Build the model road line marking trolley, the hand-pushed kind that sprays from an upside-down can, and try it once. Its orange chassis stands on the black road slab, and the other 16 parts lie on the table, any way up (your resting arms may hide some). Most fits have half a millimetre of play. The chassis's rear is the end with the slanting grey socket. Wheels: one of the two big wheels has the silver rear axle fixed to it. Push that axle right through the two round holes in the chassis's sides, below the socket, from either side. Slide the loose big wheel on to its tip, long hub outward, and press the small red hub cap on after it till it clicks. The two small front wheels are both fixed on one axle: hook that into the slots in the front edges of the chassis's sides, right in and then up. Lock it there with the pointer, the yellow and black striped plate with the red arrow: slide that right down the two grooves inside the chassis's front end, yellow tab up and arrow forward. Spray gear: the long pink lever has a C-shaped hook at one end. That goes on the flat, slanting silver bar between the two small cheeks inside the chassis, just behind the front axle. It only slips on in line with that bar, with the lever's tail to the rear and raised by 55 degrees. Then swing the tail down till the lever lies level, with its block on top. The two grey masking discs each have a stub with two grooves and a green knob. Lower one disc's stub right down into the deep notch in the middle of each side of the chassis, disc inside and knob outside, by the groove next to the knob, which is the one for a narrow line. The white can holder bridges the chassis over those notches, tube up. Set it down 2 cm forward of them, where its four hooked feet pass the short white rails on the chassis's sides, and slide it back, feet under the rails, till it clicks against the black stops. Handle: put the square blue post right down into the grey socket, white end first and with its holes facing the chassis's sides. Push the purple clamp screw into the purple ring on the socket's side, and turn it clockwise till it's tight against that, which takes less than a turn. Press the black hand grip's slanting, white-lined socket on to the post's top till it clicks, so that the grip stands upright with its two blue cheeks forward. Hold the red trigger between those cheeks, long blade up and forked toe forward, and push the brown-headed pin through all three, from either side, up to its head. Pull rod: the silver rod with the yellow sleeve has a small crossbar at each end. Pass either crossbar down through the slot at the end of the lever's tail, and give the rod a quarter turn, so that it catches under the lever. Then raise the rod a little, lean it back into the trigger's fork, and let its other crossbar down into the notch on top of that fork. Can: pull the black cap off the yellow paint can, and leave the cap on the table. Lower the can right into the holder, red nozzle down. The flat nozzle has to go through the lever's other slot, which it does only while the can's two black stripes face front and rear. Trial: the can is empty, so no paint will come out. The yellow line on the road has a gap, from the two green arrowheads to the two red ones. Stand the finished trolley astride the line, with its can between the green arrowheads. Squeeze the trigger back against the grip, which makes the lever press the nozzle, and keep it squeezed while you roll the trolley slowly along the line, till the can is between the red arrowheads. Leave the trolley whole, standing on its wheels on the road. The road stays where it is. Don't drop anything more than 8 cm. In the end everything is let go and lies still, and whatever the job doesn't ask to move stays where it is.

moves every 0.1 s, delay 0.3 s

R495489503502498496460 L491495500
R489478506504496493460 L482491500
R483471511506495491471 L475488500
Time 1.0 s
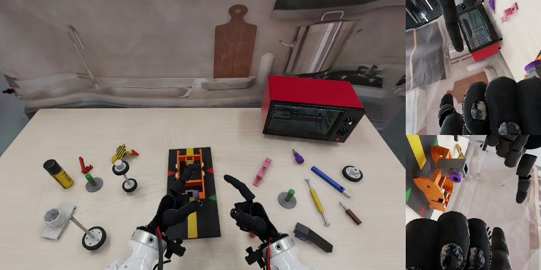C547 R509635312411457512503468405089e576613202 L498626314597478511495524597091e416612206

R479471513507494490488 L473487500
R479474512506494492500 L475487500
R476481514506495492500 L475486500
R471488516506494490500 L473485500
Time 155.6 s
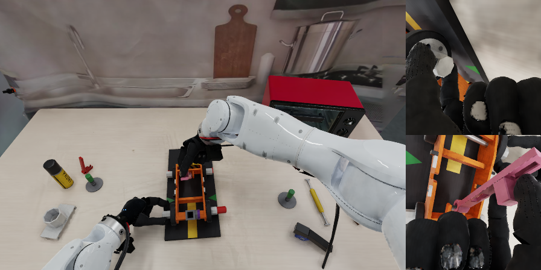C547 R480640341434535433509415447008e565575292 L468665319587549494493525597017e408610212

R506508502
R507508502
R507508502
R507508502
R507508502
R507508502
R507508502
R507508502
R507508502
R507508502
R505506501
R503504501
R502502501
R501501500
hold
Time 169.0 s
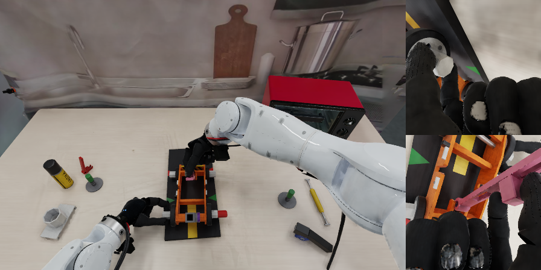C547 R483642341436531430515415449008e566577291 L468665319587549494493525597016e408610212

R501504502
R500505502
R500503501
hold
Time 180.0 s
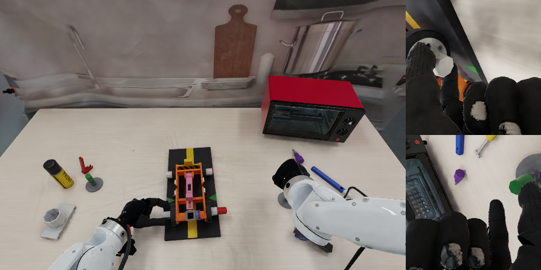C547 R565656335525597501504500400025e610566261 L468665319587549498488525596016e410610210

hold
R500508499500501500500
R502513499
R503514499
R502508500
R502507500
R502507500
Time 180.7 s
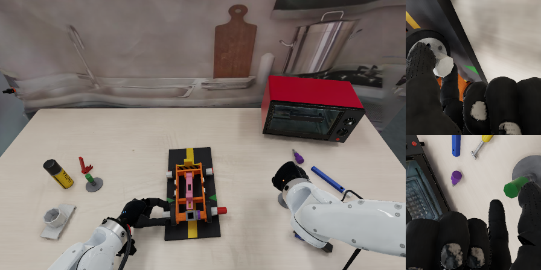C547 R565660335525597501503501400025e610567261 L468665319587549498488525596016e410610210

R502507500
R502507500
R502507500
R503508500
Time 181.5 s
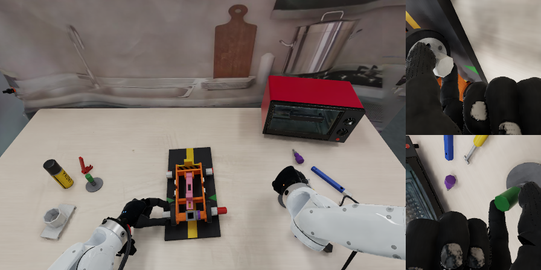C547 R567665335525597501503500400025e609570262 L468665319587549498488525596016e410610210

R500499502500500500491
R500499501500500500491
hold
hold
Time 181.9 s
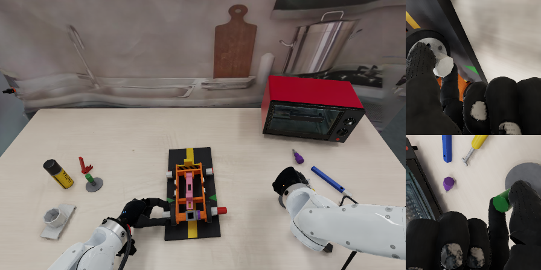C547 R567665335526597500503499400013e608570262 L468665319587549498488525596016e410610210

hold
hold
L500500500500500500521
L500500500500500500521
L500500500500500500513
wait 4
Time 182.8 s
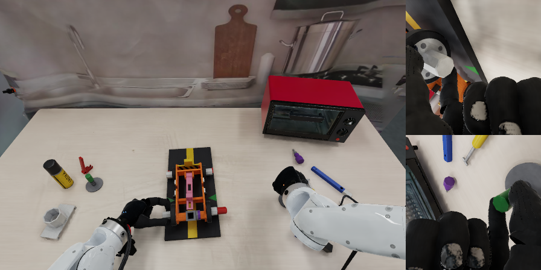C547 R567665335525597500503499400013e609569262 L468665319587549498488525596031e410610210

R499488501500500503491 L496497501
R498475501499501506491 L492495501
R492467503499501512491 L489494501
R485466503498501517491 L489494500
R481469504498502519491 L493496500
R477471505498502519491 L497498500
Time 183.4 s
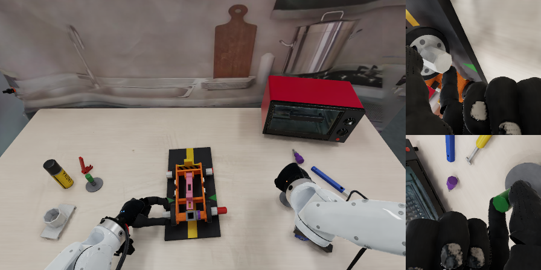C547 R565658334516599497501497400013e612566259 L466664319587548498488525596031e409610210

R472479505498502519491 L499499500
R469484506498502519491
R467491504497501519491
R466495504497501519491
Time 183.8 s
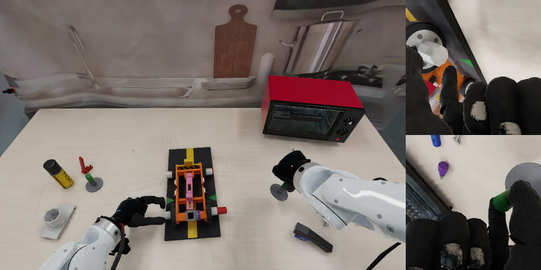C547 R556647336487599493499492400013e615563254 L465663319587549498488525596031e408609209

R467498504497502519491
R467499503497502519491
R467500503497502519491
R467501503496502518491e492520504
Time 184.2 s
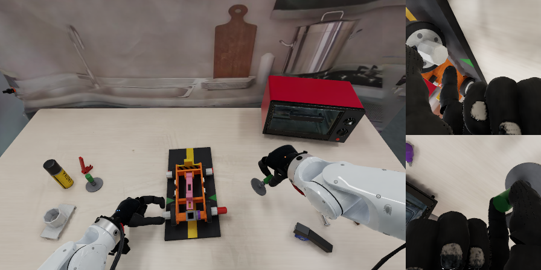C547 R541644337459591488500487401013e614565255 L464663319587549498488525596031e407609209

R467503503496502518491e491522504
R466503504497503520491
R467504503497502519491
R467504503496502518491
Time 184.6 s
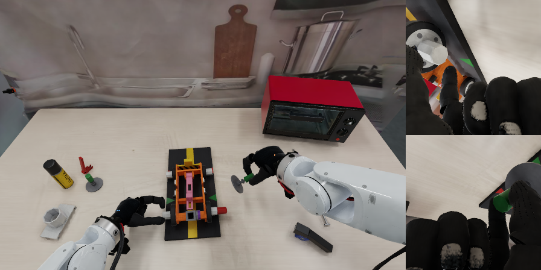C547 R527643338436575485501482402013e610571258 L464663319587549498488525596031e407609209

R467505503496502519491
R467505503496502519491
R482506502498502510491
R486509502498502509491
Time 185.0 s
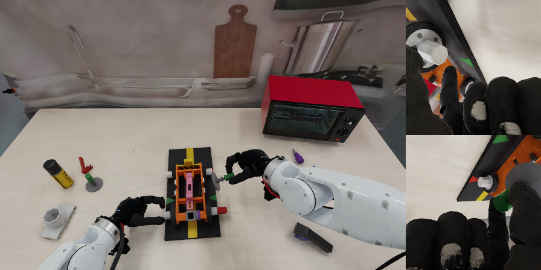C547 R514643339419556484504478402013e606578260 L464663319587549498488525596031e407609209

R483511503498502512491
R482514500497501511491
R492509500498501506491
R498510501500501503491
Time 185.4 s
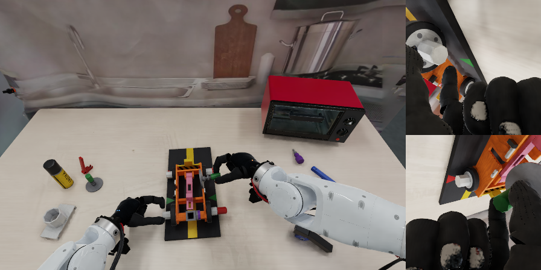C547 R505645340409538484506476403013e601585262 L464663319587549498488525596031e407609209

R499511501500501503491
R499513499
R500511500499501502491
R499510500
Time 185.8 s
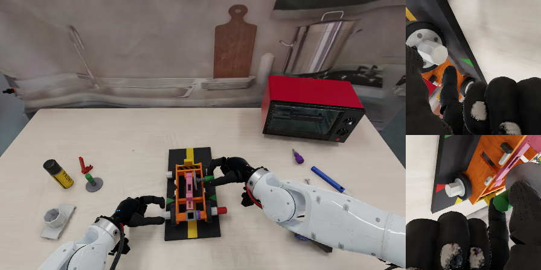C547 R501649341406529484508475404013e597590263 L464663319587549498488525596031e407609209

R499510499499501502491
R499509499
R500510499499500502491
R500507499
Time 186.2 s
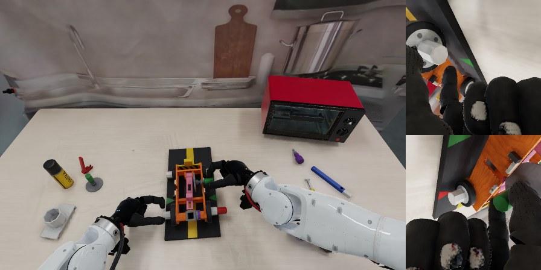C547 R501652341405526485508474404013e595592263 L464663319587549498488525596031e407609209

R501505499
R500502499
R500502499
hold
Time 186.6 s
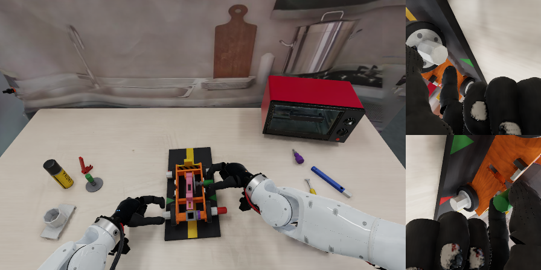C547 R501654341404524485509474404013e594593263 L464663319587549498488525596031e407609209

hold
hold
hold
hold
R499499500
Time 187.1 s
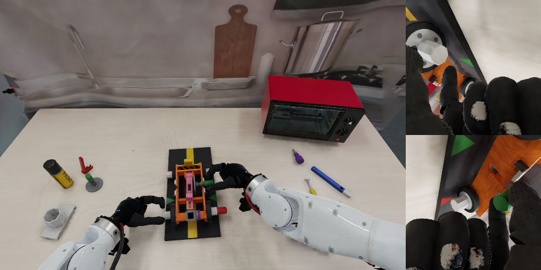C547 R501655341404524485508473404013e594593263 L464663319587549498488525596031e407609209

R499499501500501500491
R499502501
R499505500
R500507500
R501508500
R500505500
R500506500
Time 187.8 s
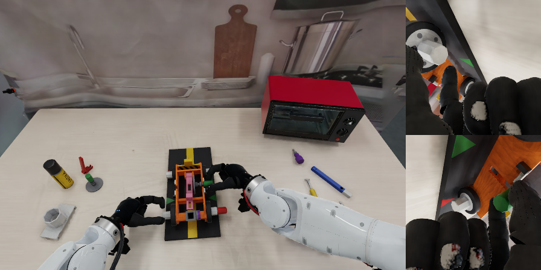C547 R500656341404524486508473404013e593594263 L464663319587549498488525596031e407609209

R500507500
R500506499
R500504498
hold
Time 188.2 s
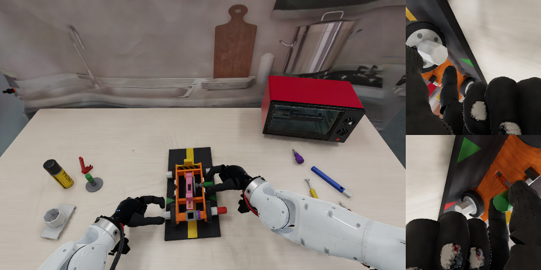C547 R500658342404524486508474404013e592595263 L464663319587549498488525596031e407609209

hold
hold
R500505500
R500509500
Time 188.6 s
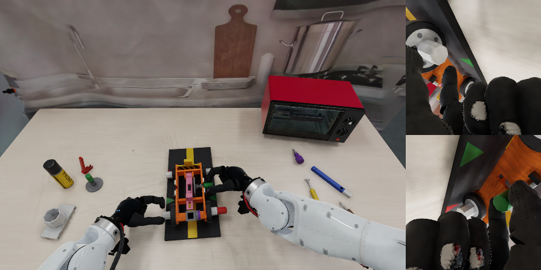C547 R500659341404524486507473404013e591595263 L464663319587549498488525596031e407609209

R500510499
R500506499
R500505500
R500506500
